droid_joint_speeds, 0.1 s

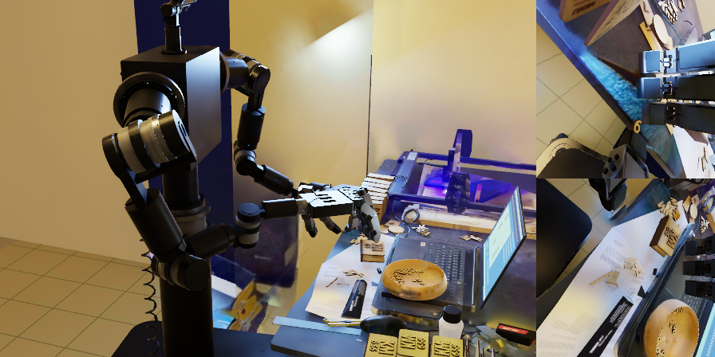R joints 108 -91 -130 -72 109 -26 -103, 410 66 122, -5 8 -100, -99 10 6, 114, tips -112 -40 144, -161 -173 131, -136 -195 131, -110 -215 122. L joints -68 -73 -134 61 -128 -90 -48, 431 342 2, 17 -17 -97, 97 -16 20, 15, tips -111 70 127, -93 92 119, -67 108 120, -45 126 113. Torso joints 32. Base. Camera 570 -1560 885, -20 92 -34, 98 21 0

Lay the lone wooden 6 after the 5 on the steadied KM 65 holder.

[0.00, 0.00, 0.00, 0.00, 0.00, 0.00, 0.00, 0.00, 0.000, 0.000, 0.000, 0.000, 0.000, 0.000, 0.000, 0.000, 0.000, 0.000, 0.000, 0.000, -0.01, 0.00, 0.00, 0.05, 0.01, 0.03, -0.03, 0.88, 0.000, 0.000, 0.000, 0.000, 0.000, 0.000, 0.000, 0.000, 0.000, 0.000, 0.000, 0.000, 0.000, 0.000, 0.000, 0.00]
